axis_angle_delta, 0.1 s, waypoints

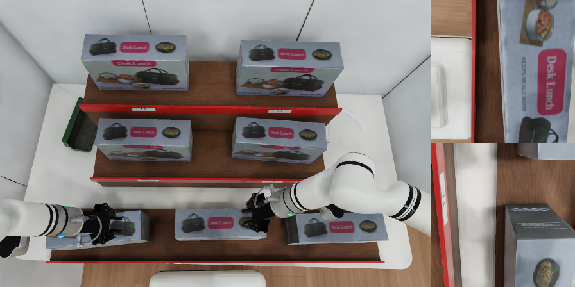R 251 -91 196, -7 40 -92, -100 -4 6, 23. L 232 232 198, 4 -36 -93, 100 5 3, 24. Camera 161 13 955, 35 -3 -94, 0 -100 3

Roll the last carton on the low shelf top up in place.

right position: 0.0 4.9 0.1; rotation: 0.71 0.44 0.55 1.9; gripper: 2.4
left position: -0.7 4.4 0.1; rotation: -0.77 0.62 0.16 1.7; gripper: 2.3
